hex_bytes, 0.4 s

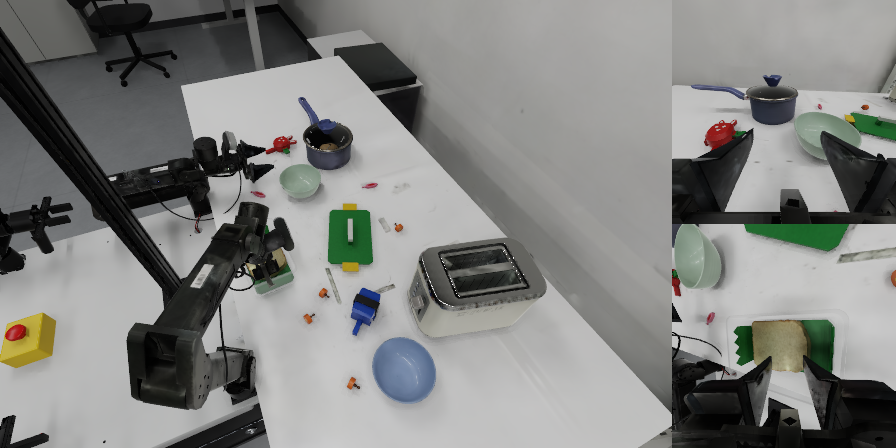R -183 717 474, 1 90 44, 41 40 -82, 39. L -224 702 843, 91 13 38, 39 -4 -92, 88. Camera 798, 0 78 63, 100 0 0

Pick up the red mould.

83A7896F38008008008C378369D81788E6927FB76D
